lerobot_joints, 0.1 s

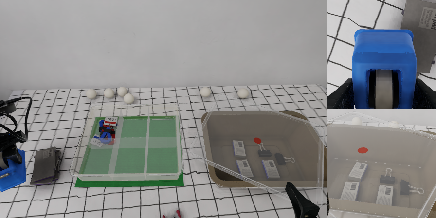R joints 5 0 3 4 19 -6, 177 -274 145, 94 10 -33, 12 -99 3, 100. L joints 24 84 -53 -3 56 -3, 250 402 120, 9 5 -99, 48 -88 0, 47. Camera 13 18 546, 69 2 -73, 0 -100 -3
{"right_j1.pos": 4.7, "right_j2.pos": -0.3, "right_j3.pos": 3.3, "right_j4.pos": 4.3, "right_j5.pos": 19.5, "right_j6.pos": -6.1, "right_grip.pos": 100, "left_j1.pos": 24.0, "left_j2.pos": 84.5, "left_j3.pos": -52.6, "left_j4.pos": -3.4, "left_j5.pos": 56.3, "left_j6.pos": -2.7, "left_grip.pos": 47}

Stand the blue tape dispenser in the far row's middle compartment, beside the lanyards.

{"right_j1.pos": 4.7, "right_j2.pos": -0.3, "right_j3.pos": 3.3, "right_j4.pos": 4.3, "right_j5.pos": 19.5, "right_j6.pos": -6.1, "right_grip.pos": 100, "left_j1.pos": 14.9, "left_j2.pos": 86.2, "left_j3.pos": -54.9, "left_j4.pos": -2.5, "left_j5.pos": 56.9, "left_j6.pos": -8.9, "left_grip.pos": 3}
